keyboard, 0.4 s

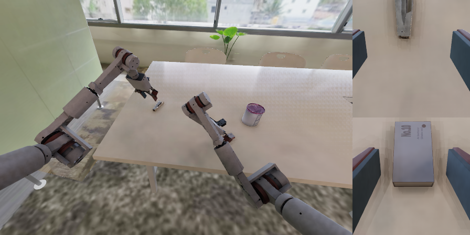R 245 548 516, 65 71 27, 38 0 -92, 48. L -140 446 703, 19 87 46, 92 1 -39, 59. Base. Head 0 40. Camera 569, 0 64 77, 100 0 0

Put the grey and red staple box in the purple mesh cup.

R> x43
